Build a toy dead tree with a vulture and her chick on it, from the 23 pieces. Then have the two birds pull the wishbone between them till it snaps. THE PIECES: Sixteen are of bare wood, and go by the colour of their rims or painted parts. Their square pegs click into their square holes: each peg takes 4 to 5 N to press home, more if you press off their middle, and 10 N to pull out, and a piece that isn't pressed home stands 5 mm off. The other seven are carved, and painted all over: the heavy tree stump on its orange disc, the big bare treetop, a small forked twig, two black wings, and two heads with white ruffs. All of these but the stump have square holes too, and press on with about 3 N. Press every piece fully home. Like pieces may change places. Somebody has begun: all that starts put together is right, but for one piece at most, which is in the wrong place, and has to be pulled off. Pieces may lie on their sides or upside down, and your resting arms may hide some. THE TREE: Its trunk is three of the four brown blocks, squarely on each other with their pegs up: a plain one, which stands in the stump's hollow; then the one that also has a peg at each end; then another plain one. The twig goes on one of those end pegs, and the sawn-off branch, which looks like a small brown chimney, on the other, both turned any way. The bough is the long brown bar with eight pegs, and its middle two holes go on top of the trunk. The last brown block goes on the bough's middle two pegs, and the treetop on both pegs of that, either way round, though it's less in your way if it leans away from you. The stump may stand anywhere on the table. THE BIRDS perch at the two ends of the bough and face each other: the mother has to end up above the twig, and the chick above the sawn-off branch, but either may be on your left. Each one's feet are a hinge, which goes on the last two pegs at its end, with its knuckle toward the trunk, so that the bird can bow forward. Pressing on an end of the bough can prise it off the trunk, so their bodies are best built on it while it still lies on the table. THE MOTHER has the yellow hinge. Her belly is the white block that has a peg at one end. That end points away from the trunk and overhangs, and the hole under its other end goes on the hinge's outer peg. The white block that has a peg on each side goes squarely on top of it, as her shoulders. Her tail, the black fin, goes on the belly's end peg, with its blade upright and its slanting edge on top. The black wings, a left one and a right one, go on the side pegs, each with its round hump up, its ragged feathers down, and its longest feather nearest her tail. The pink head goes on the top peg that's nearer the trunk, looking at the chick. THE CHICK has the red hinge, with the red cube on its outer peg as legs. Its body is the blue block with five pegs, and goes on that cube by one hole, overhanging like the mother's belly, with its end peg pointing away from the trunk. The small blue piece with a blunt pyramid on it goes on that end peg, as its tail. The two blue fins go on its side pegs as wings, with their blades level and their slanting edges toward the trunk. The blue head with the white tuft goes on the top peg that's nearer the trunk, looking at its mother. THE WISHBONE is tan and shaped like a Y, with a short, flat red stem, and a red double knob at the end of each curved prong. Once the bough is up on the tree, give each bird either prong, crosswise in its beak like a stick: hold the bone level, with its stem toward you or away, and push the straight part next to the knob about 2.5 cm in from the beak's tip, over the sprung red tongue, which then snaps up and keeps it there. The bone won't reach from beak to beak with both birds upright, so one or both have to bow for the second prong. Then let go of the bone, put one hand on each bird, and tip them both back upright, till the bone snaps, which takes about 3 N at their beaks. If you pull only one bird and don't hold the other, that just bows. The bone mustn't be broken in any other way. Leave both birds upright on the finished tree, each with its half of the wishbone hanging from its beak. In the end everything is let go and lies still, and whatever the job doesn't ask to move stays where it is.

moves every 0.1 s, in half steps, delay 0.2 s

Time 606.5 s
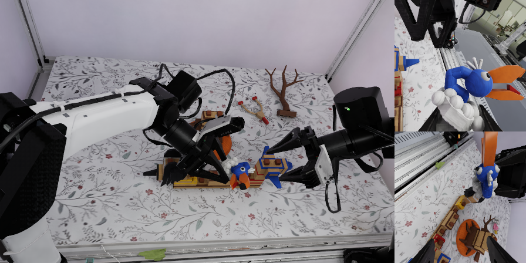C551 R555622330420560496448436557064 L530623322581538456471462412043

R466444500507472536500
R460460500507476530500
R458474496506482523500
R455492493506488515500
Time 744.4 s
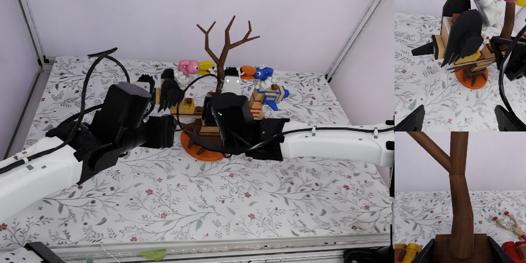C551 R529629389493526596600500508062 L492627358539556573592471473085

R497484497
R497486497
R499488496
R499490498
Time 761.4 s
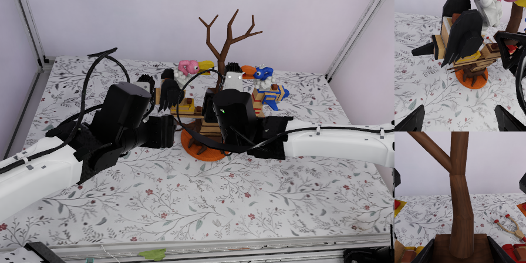C551 R528624388491523597600503508062 L492627358539556573592471473085

R501516502
R501512502
R499510503
R499508503
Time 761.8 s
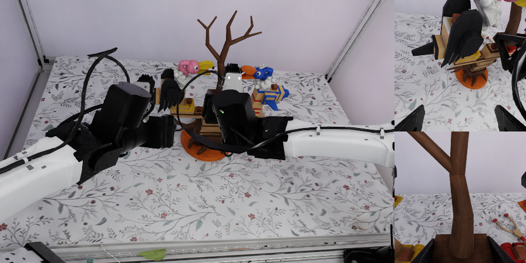C551 R529625388492524597600501508062 L492627358539556573592471473085

R497508503
R497506503
R497506503
R497506503
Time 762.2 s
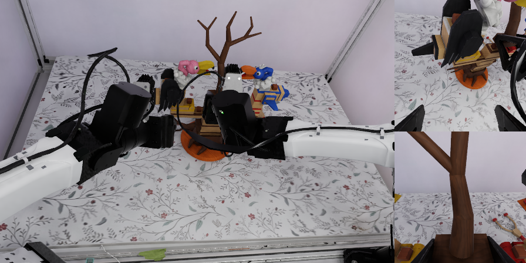C551 R529626388492525597600501508062 L492627358539556573592471473085

R499504503
R498502501
hold
hold
R501500502
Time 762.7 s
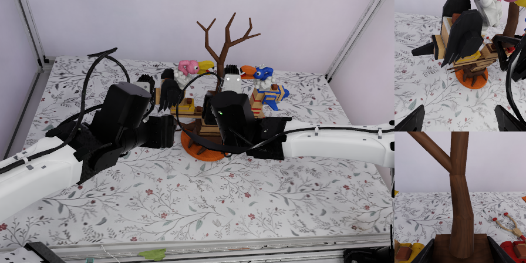C551 R529626388492525596600500508062 L492627358539556573592471473085

R501502504
R504504505
R503506503
R503508501
R500508500
R500510500
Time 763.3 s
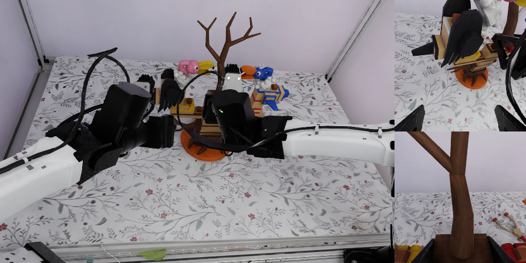C551 R529627389492525596600501508062 L492627358539556573592471473085

R499510498
R501512497
R502512499
R502512499
R502512499
R502514499
R502514499
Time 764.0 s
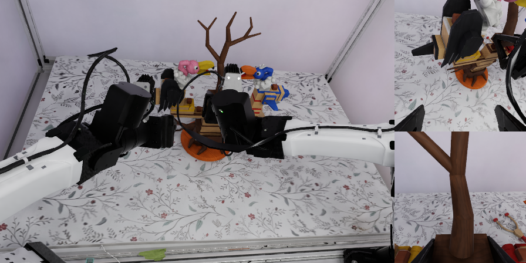C551 R529626389492525596600501508062 L492627358539556573592471473085

R503514497
R503514497
R503512497
R502506499
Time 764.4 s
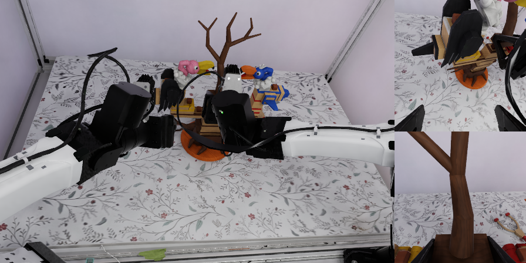C551 R529627389492525597600502508062 L492627358539556573592471473085

hold
hold
R500502500
hold
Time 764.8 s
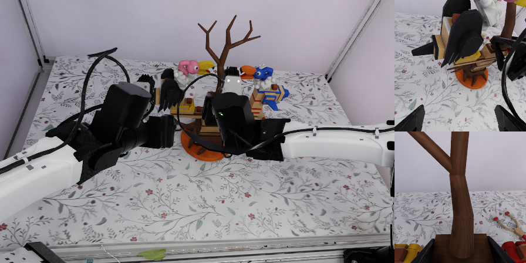C551 R529628389492525596600501508062 L492627358539556573592471473085

R499506498
R499508498
R500506500
R500504500
R499504498
R499504498
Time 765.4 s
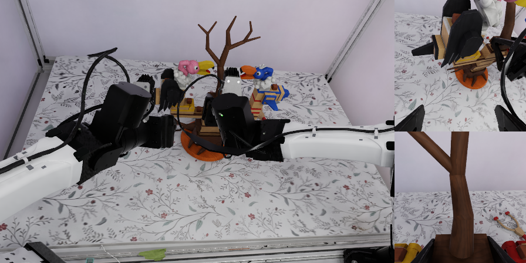C551 R529629389492525596600502508062 L492627358539556573592471473085

R500504500
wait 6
R501522497497500497490
R501542497495498493490
R502566493490496484490
R505582490486494480490
R506596487488490473490
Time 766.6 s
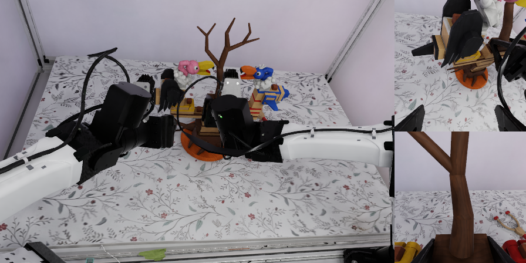C551 R529630389492525596600501508062 L492627358539556573592471473085

R508614482492486467490
R511612483486488473490
R513612484477488479490
R512614487465494479490
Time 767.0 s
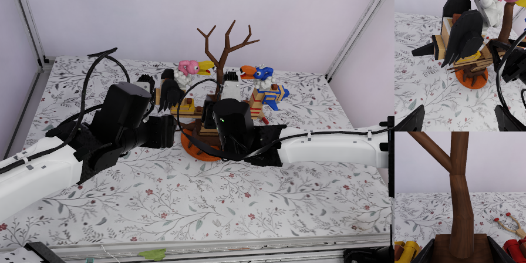C551 R529631389491521597600501509062 L492627358539556573592471473085

R512614485456496478490
R510612486454498472490
R507612485455502465490
R508610482467500461490
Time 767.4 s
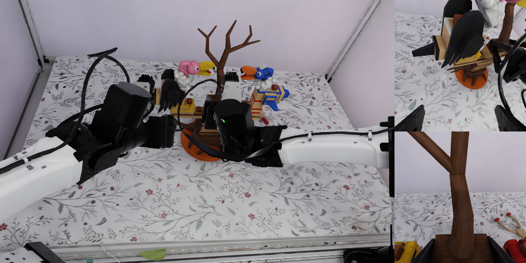C551 R529631389491523597600502509062 L492627358539556573592471473085

R508608480476496458490
R508608476486488461490
R509608478494486460490
R511608477488486466490
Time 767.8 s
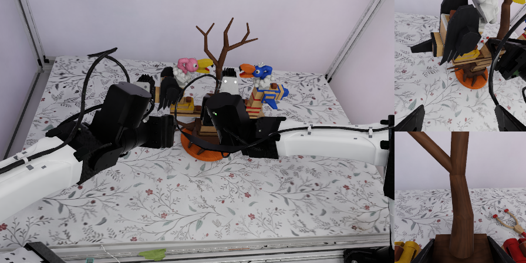C551 R529631390495527596600500506062 L492627358539556573592471473085

R512610481477488472490
R507576489480492480490
R504542494486494490490
R503520497490496495490
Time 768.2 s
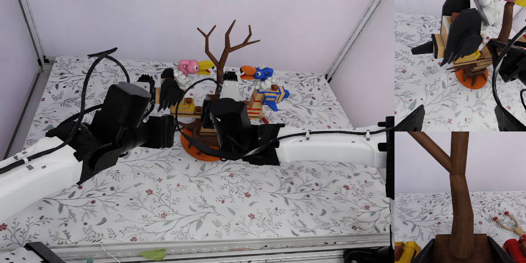C551 R529631389494522597600501506062 L492627358539556573592471473085

R502498499494496502490
R502500499494496500490
R502502499494496500490
R502502499494496500490
R502502499494496500490
R502502499494496500490
R502502499494496500490
R502502499494496500490
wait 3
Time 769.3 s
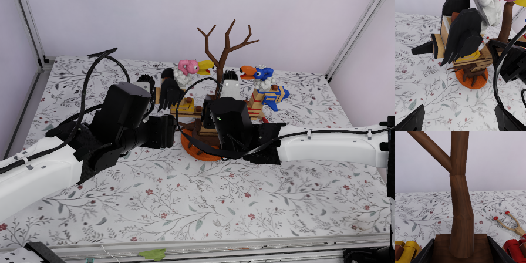C551 R529631389493524597600501507062 L492627358539556573592471473085

hold
hold
hold
R503516497498500494490
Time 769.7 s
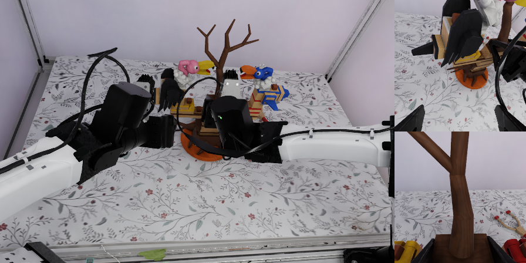C551 R529631389492525596600501508062 L492627358539556573592471473085

R503530497495500491490
R509560495489498483490
R510588492484496474490
R510588492484496474490
R516612490488492466490
R519636489492486460490
R521636488486488467490
R517636489477490472490
R514638491463494469490
R513638489454498468490
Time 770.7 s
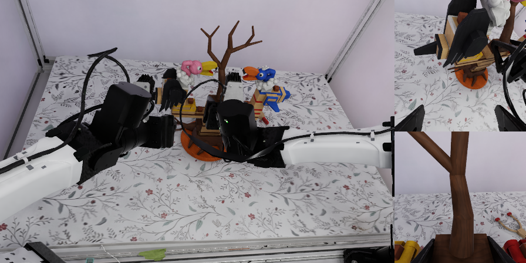C551 R530631389490521597599504510062 L492627358539556573592471473085

R510636488452500462490
R509634484456502456490
R508634480468498452490
R508632480479496448490
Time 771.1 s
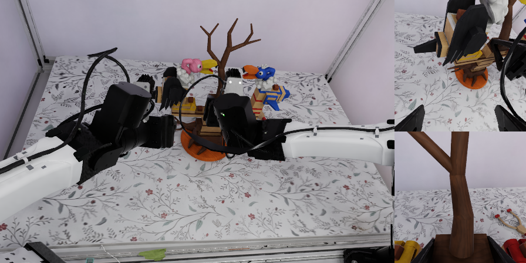C551 R530631390491529595600503508062 L492627358539556573592471473085

R511632479490490450490
R512632481499488449490
R517632481491490458490
R520632484481492465490
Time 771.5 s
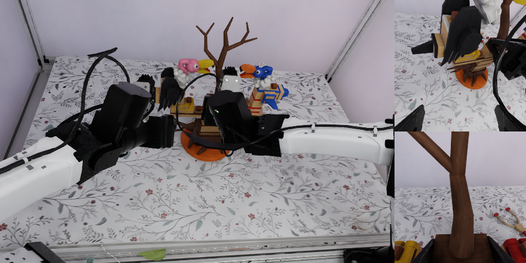C551 R529631390492529595600501508062 L492627358539556573592471473085

R511592490485496476490
R504550492493498486490
R502524493498500494490
R501496496503502501490
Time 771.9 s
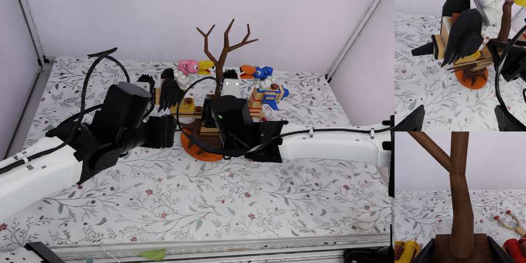C551 R529631389491526596600501509062 L492627358539556573592471473085

R501498496
R501502496
R501502496
R501502496
R501502496
R500502494
R501502496
R501502496
R501502496
R499502496
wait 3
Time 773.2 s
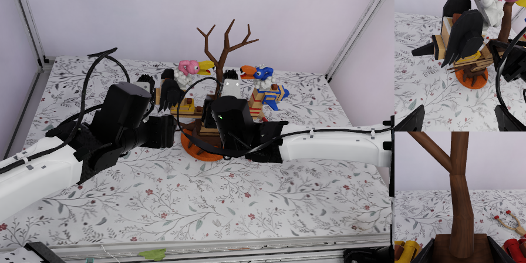C551 R529631389491525596600501509062 L492627358539556573592471473085

R500500500500500500524
R503500503500500500524
R503498503500500500519
R496484506
R493474492505500507500
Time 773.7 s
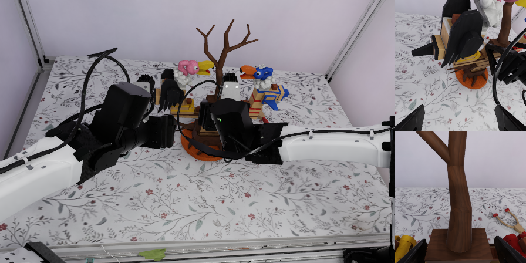C551 R530633389492527596600499509084 L492627358539556573592471473085

R489470476503500508500
R490464448503500508500
R495452427503502508500
R500446441503504509500
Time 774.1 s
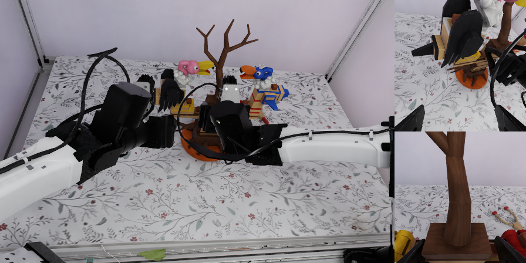C551 R530635387492529595600498509084 L492627358539556573592471473085

R508428442507506512500
R517420441507508514500
R525420435509510512500
R535422426506506511500
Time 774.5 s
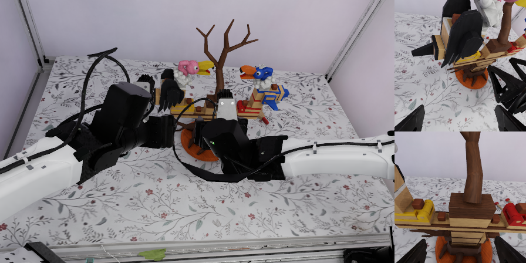C551 R527635375490531594599496512084 L492627358539556573592471473085

R544428422503504508500
R555434429502504506500
R572448463495504504500
R589466493490504502500
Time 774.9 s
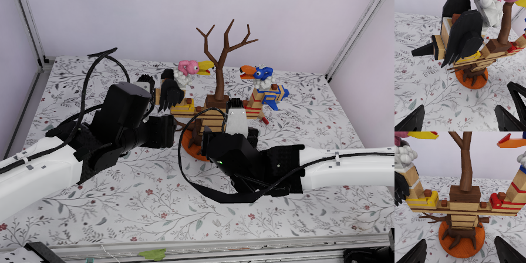C551 R531630361489532594599497513084 L492627358539556573592471473085

R594482512485502499500
R586494530481498501500
R575502541480496503500
R568510545478492504500
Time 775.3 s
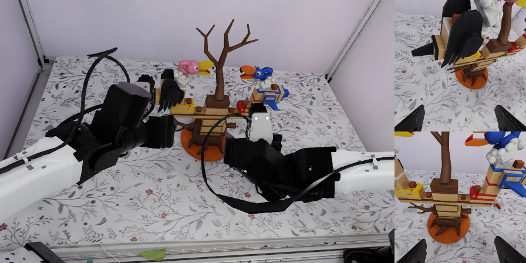C551 R544629358491538592599494512084 L492627358539556573592471473085

R561512546481488505500
R554508544484484508500
R550504543487480511500
R545500541491476512500
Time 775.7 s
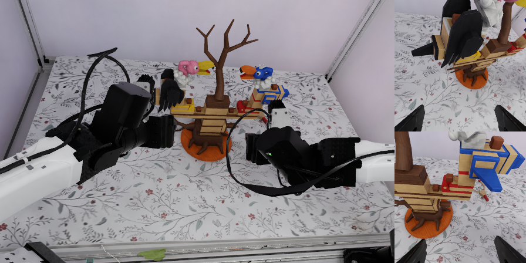C551 R560635363493550586599492512084 L492627358539556573592471473085

R543496542495474515500
R539494541499472515500
R536494540504470516500
R536494540506468517500
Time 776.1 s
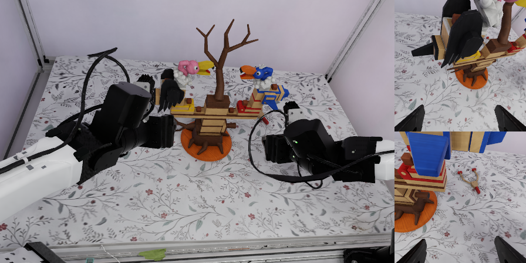C551 R574643368490559580598493518084 L492627358539556573592471473085

R534494541511466517500
R530490547515464518500
R526488552522462520500
R521486556526460518500
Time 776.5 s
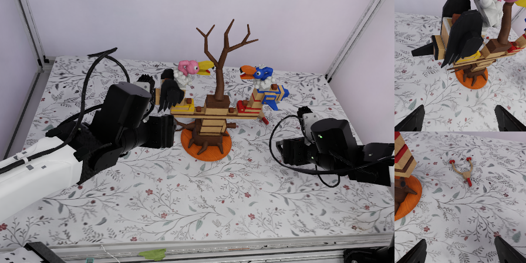C551 R587651371483564575597496525084 L492627358539556573592471473085

R509482571528462518500
R496476587531464516500
R487476598533466515500
R473484601532470512500
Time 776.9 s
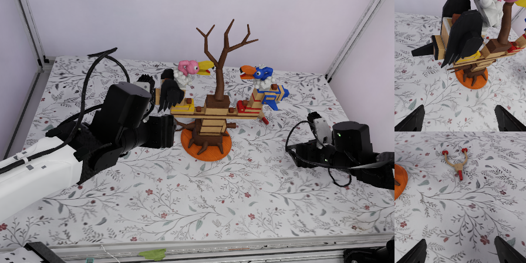C551 R597658376474564573594500534084 L492627358539556573592471473085

R460480606534474511500
R447472611534476511500
R439456618537482514500
R442446615539486513500
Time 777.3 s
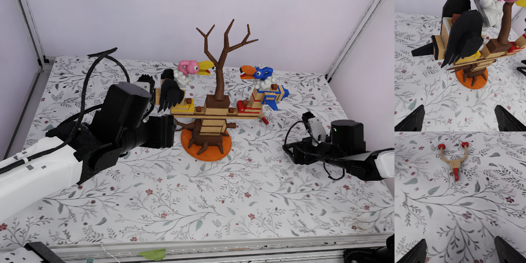C551 R598669384467564569591502541084 L492627358539556573592470473085

R447446600536490512500
R455448587534490511500
R459448575531492510500
R463448569529492509500
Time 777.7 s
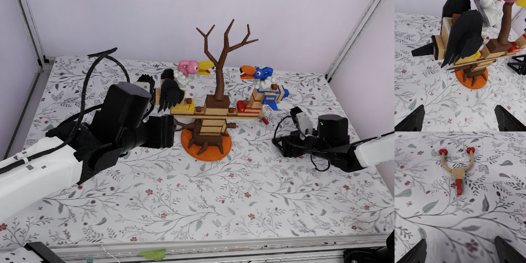C551 R593673394464561570590502544084 L492627358539556573592470473085

R466446564529492509500
R465446562529492509500
R466450559526492507500
R466450557526492507500
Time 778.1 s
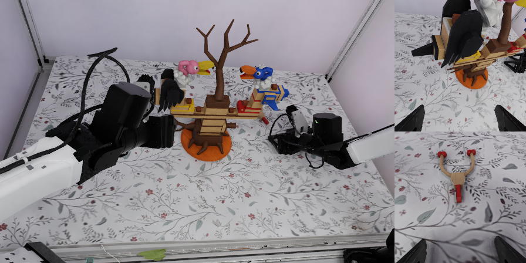C551 R592674398463560571590502545084 L492627358539556573592470473085

R466452557526492507500
R467454550526492507500
R472454546524492506500
R474454539522492507500
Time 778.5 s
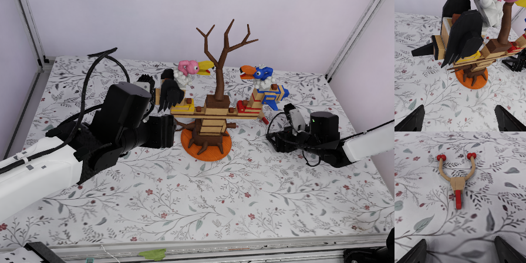C551 R590675400463558572589502545084 L492627358539556573592470473085

R476454539521492505500
R476454539521492505500
R476452539521492505500
R478454534519492506500
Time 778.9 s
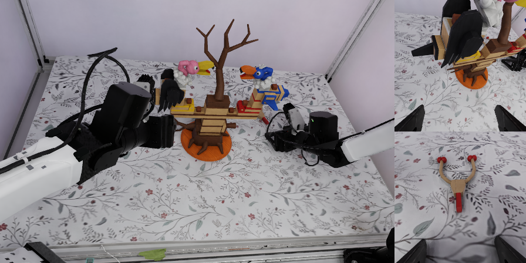C551 R590675401462557573589502545084 L492627358539556573592470473085

R484460525517494505500
R490474514510496505500
R498488507
R501496502
